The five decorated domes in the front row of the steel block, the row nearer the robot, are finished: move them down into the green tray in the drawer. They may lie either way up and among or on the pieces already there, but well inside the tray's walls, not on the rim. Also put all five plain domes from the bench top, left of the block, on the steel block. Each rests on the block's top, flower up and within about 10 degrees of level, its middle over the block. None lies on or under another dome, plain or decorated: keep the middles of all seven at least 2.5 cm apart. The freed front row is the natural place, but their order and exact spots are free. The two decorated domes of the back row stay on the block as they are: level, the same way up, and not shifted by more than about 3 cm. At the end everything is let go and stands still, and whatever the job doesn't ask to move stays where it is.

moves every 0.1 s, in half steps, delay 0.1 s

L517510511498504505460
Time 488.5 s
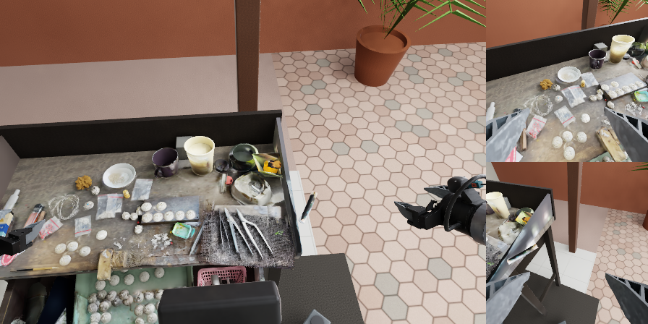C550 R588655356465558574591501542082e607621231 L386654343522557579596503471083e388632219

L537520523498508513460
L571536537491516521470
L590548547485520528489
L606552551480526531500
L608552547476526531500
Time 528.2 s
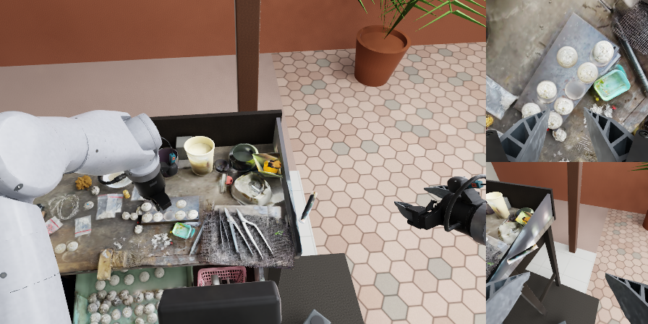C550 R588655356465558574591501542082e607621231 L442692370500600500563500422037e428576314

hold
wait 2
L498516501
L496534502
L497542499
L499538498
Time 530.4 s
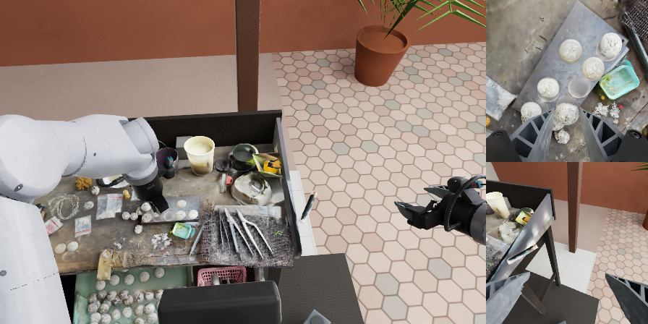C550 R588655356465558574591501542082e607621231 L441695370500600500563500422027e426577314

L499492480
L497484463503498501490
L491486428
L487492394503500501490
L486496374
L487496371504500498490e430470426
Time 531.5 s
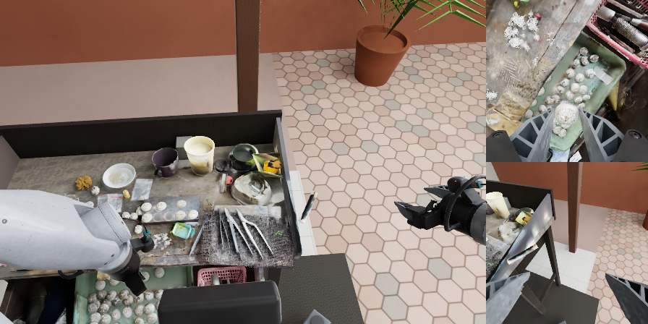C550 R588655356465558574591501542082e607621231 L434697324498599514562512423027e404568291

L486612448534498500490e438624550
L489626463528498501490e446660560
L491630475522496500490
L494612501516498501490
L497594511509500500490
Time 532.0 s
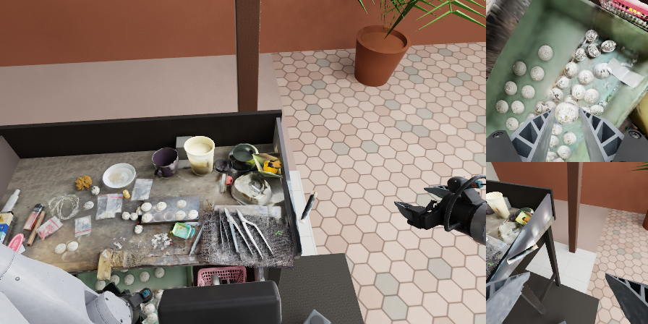C550 R588655356465558574591501542082e607621231 L431724318497590543562535430027e394596301

L500562522506500499490
L498544514503500501490
L501522511503500501514
L500510504502500499512
L502504504502500499508e515498515
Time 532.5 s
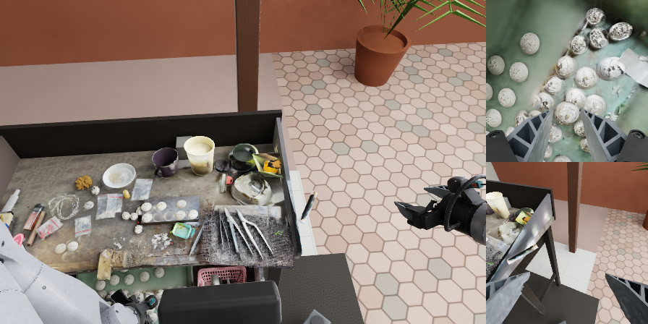C550 R588655356465558574591501542082e607621231 L430737321496589546562538432033e396611306

L499502503e515496515
hold
L496500502
hold
hold
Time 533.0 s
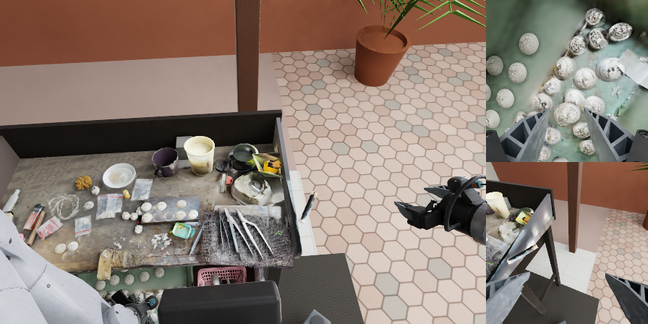C550 R588655356465558574591501542082e607621231 L430737321497588547563538432037e397609307

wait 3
L501478488497500499500
L502456478493500499500
L497418468486502498500
L490390464479502499500
L471374484473504501500
L459368503466510500500
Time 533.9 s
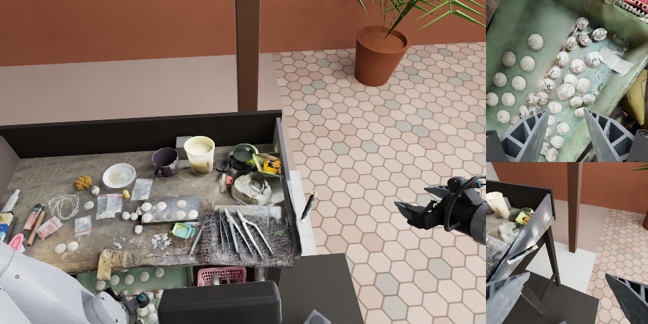C550 R588655356465558574591501542082e607621231 L429720313498595532561526425037e396590300

L434374537468514503500e553346402
L419382556471516506500e554394422
L406420588482516505500
L400456607491518505500
L404488605495518503500
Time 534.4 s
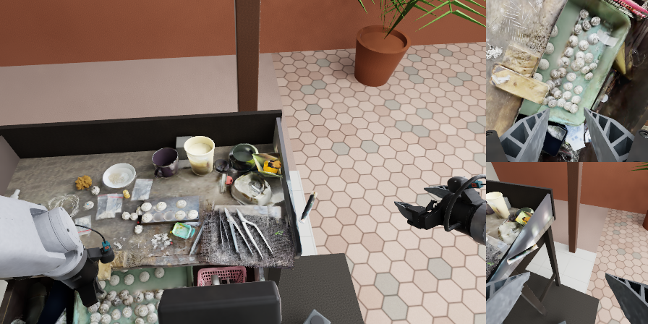C550 R588655356465558574591501542082e607621231 L412695323501600505549504413037e406562285

L409504606496518502500
L419510595496516502500
L427510585496514502500e480556544
L448508564497510499500e482548530
L466508547499506498500
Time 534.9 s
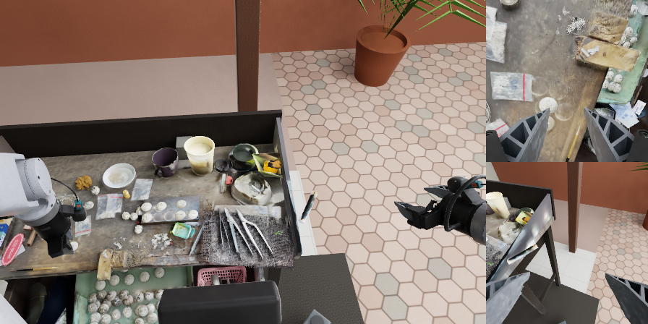C550 R588655356465558574591501542082e607621231 L391694347500600500535500406037e405571296

L484506522
L497504506
hold
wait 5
L500518500
L500538500
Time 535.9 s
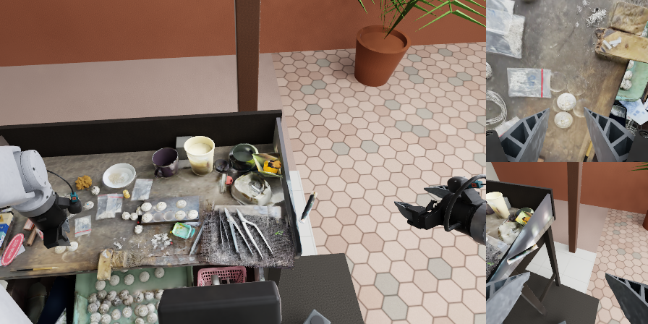C550 R588655356465558574591501542082e607621231 L388696351500600500533500405037e404576300

L499542498
L499538498
L500526500
L500516500
L500508500502500499477
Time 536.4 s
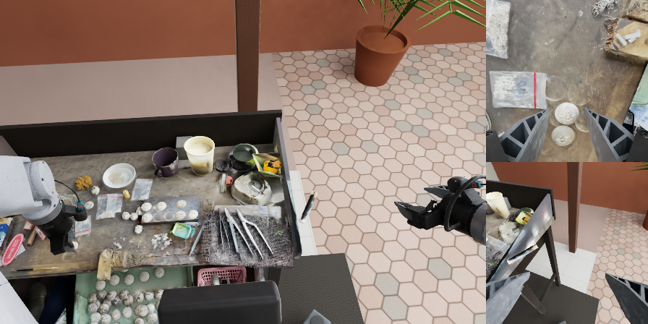C550 R588655356465558574591501542082e607621231 L388704351500600499532499405037e403580303

L500504500502500499477
L502504495500500500488
L502504495500498500489
L502480495499498498489
L502456495
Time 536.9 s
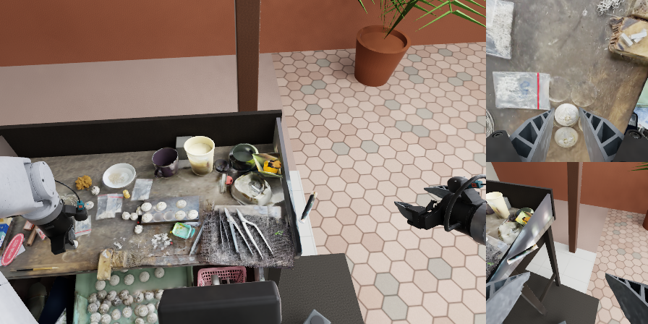C550 R588655356465558574591501542082e607621231 L388704352500600500532500405027e403580303

L498464501
L498488501
L498500496
L498500496
L498500496
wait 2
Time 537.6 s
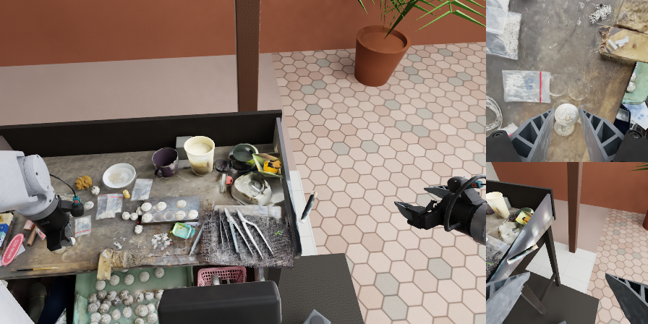C550 R588655356465558574591501542082e607621231 L388699351501600500533500405027e403577300

hold
L511480503500496500490
L522462507500490500490
L564464527501472502490
L605476540501456502490
L630490545502454499490
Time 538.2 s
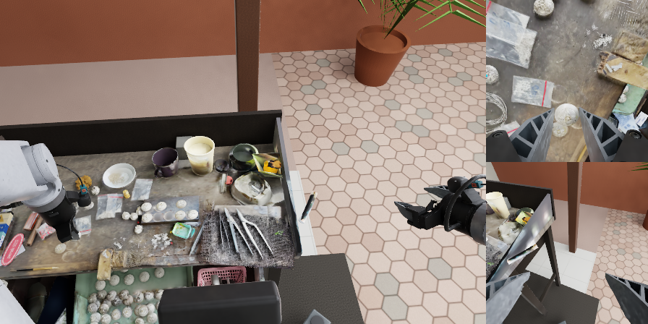C550 R588655356465558574591501542082e607621231 L396693354499600500549500413027e406574301

L631500544499452498490e521514527
L632502541499452498490e522522534
L635500547501452497490
L623504541500456500490
L610510537500460500490
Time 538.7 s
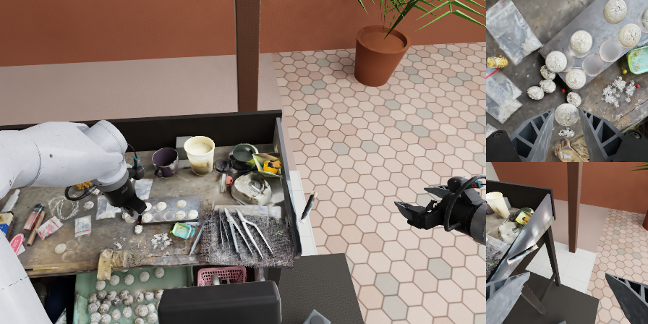C550 R588655356465558574591501542082e607621231 L429692365500600500584500446027e415576309

L579524526500472500490
L553534520501482502490e558516533
L527536508500492500490e543514522
L504532503
L496520500501500502514
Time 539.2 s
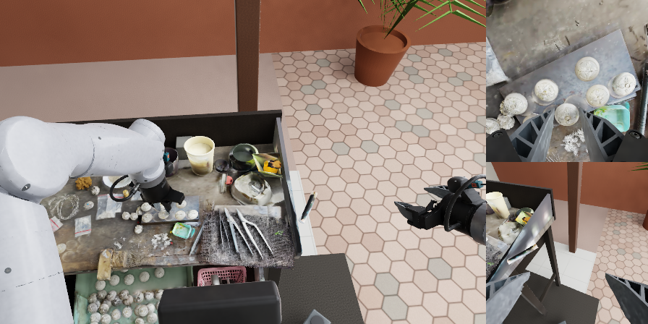C550 R588655356465558574591501542082e607621231 L445698370501600500593499464027e427580316

L498508501501500502512
L500502500500500500507
hold
Le508498503
Le508498503
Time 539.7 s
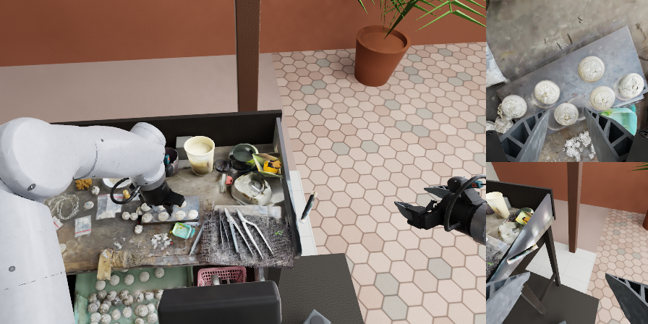C550 R588655356465558574591501542082e607621231 L444700370500600500593500464037e428581317

hold
hold
hold
L499478503
L498458501
L477456499500506500500
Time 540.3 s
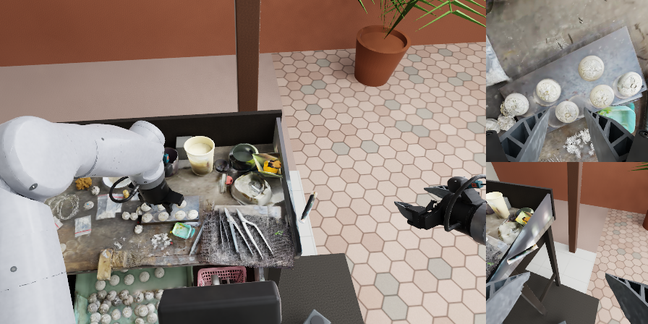C550 R588655356465558574591501542082e607621231 L444697371500600500593500464037e428580316

L453462496500512500500
L447480494500510500500e484482483
L453492493500508500500e493488490
L472500494
L492500497
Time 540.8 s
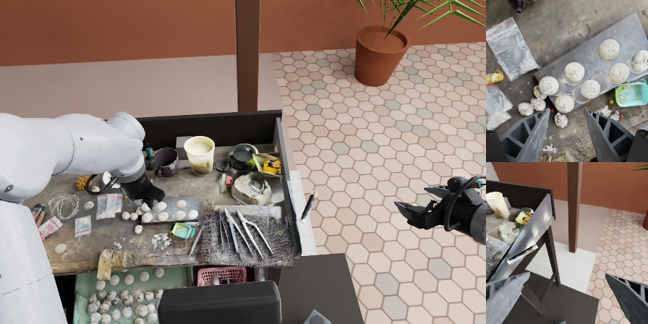C550 R588655356465558574591501542082e607621231 L434691370499600501590501456037e425575313

hold
hold
L501518497
L501538497
L500544496
L499538498
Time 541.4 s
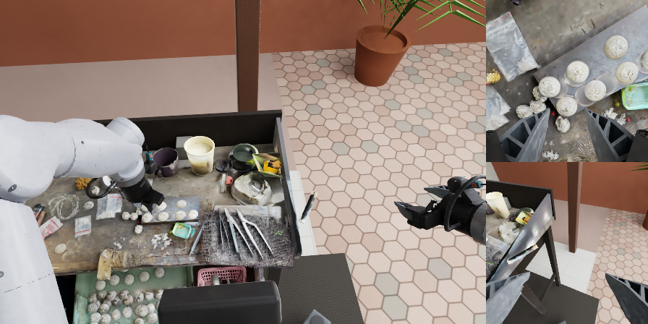C550 R588655356465558574591501542082e607621231 L434696370500600501590501456037e424577314

L499526498
L501516497
L500508500499500498478e517502507
L500504500499500498478e519498506
L504504498500500500486
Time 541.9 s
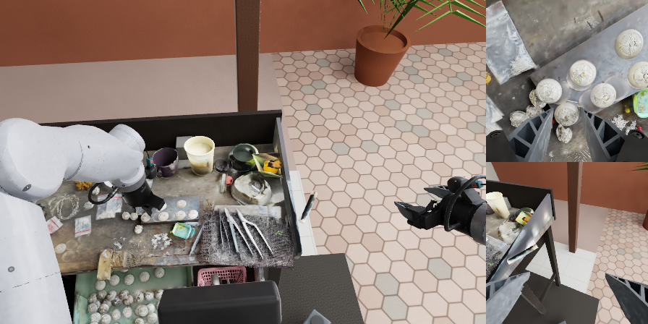C550 R588655356465558574591501542082e607621231 L433700370500600500590500456028e426580316

L507504496500500500489
L505480497499500498489
L505456497499502498489
L501464502
L500488500
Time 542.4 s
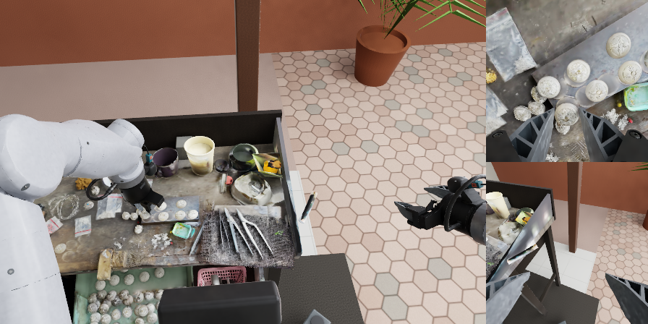C550 R588655356465558574591501542082e607621231 L433695370500600500590500456027e427577314

hold
hold
hold
L493492479498502501490
L488484459500506500490
L474486425503512501490
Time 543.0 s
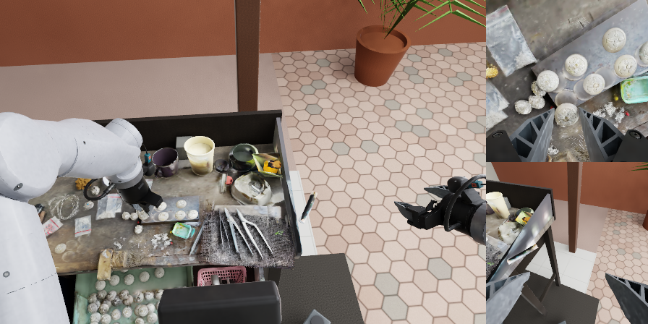C550 R588655356465558574591501542082e607621231 L433694367500600500589500454027e425574312

L464494392503516501490
L461498374502518499490
L460498372502518499490
L460498372502516499490e437470414
L460500372504516500490e437476409
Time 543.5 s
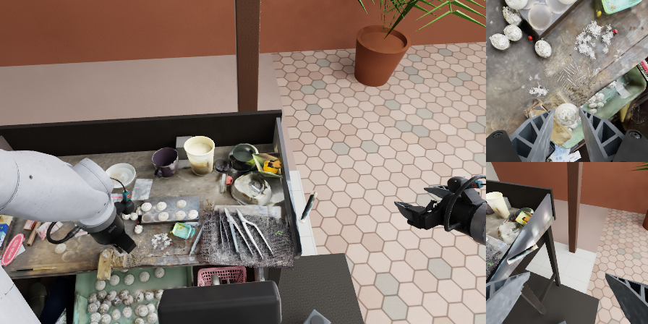C550 R588655356465558574591501542082e607621231 L422693339499600503580503440027e415563297

L462526384511518499490
L459550395516520501490
L461586421522516502490
L464612449526512502490
L470628459522510502490e412628526
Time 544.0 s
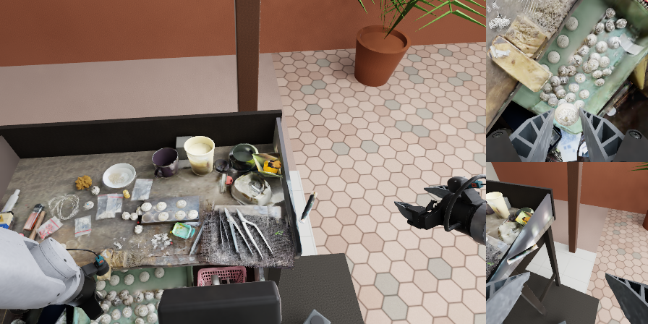C550 R588655356465558574591501542082e607621231 L411706317498597522567518428027e400567285

L473632469520506503490e413648511
L486618487513502500490
L494604492
L497572506
L498550505
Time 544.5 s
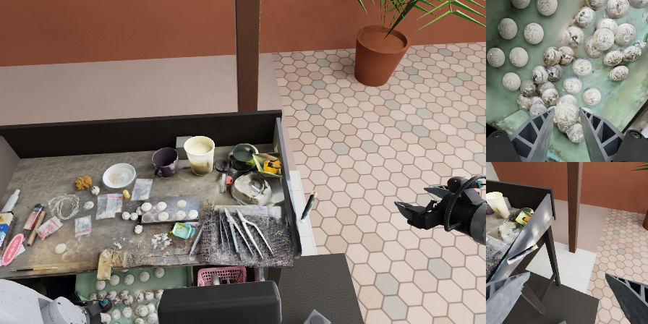C550 R588655356465558574591501542082e607621231 L406734314498594535563528427027e385597289

L499526503500500500514e493530495
L498512501500500500512e493516490
L500504500500500500507
hold
hold
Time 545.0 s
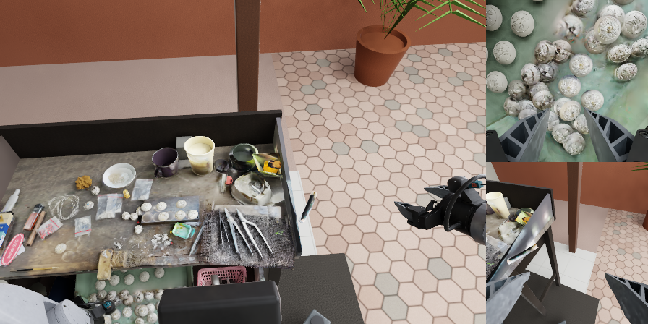C550 R588655356465558574591501542082e607621231 L406739315498594534563528427037e384603289

hold
L501480497
L501458493
L497420490498500501500
L494392489494502501500
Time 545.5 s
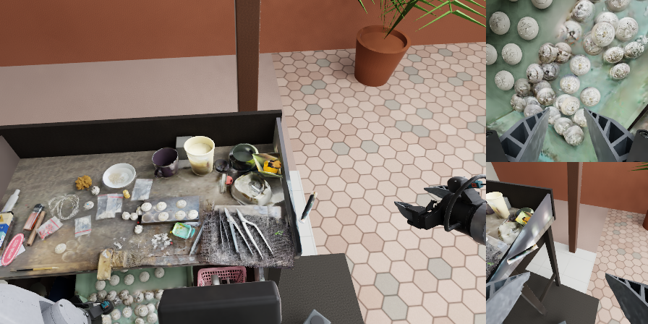C550 R588655356465558574591501542082e607621231 L406733313498594534563528427037e385596287

L483376502483508502500
L473372509477512503500e577352475
L459374530476516506500e581376469
L453382540475518504500
L441414576482522505500
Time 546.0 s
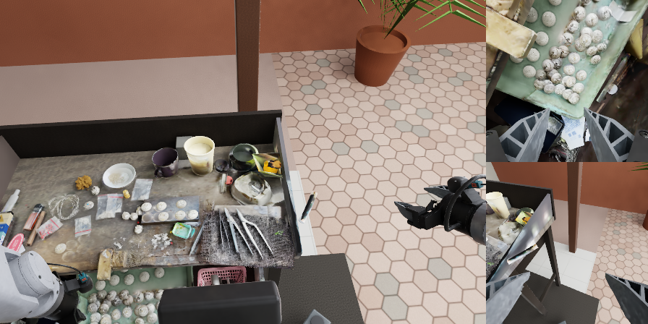C550 R588655356465558574591501542082e607621231 L402704312501599512555509417037e399567283

L434444602488526504500
L435478613493528504500
L437498617496526505500
L446508600496522502500e482556552
L453508590498520501500e482558543
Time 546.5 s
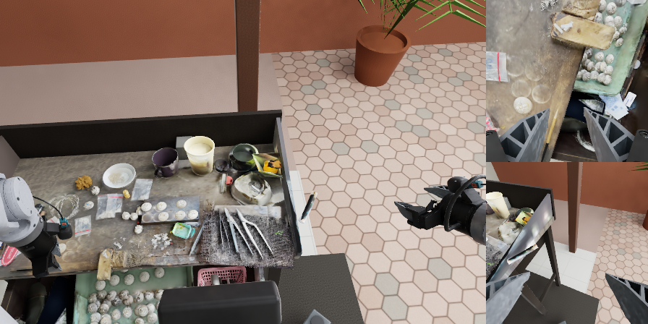C550 R588655356465558574591501542082e607621231 L387694337500600501534501406037e405567292

L467508567499514498500
L476506549500510500500
L487504523
L497502506
hold
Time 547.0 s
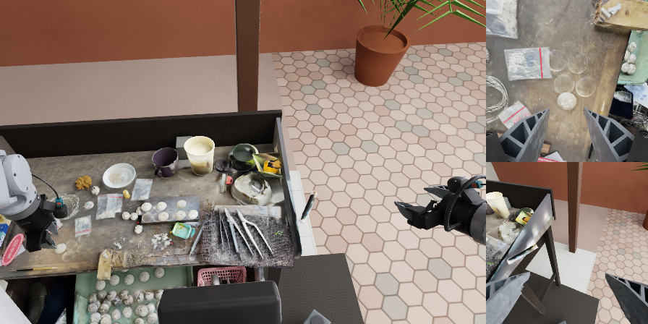C550 R588655356465558574591501542082e607621231 L380695350500600501524501403037e403576299

hold
L501518502
L501536502
L502542499
L501538497
L499526498
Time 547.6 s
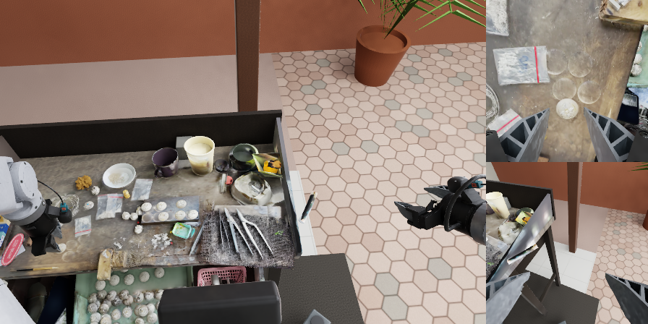C550 R588655356465558574591501542082e607621231 L380702350500600501524501403037e402579301

L500516500
L501506502500500500477
L501504502500500500478
L501502497497500499488
L499500498500500500489
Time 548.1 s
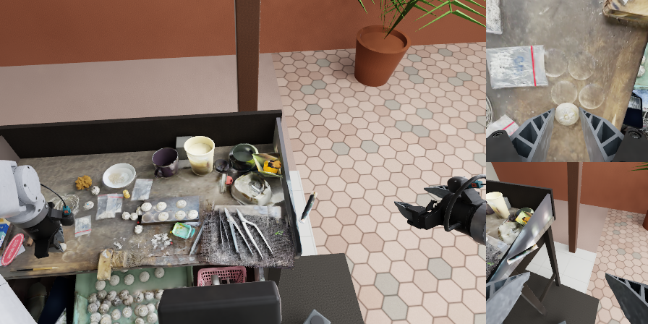C550 R588655356465558574591501542082e607621231 L380704350500600500524500403027e402581302

L501474502500500500489
L500450500500500500489
L497464504
L498488501
hold
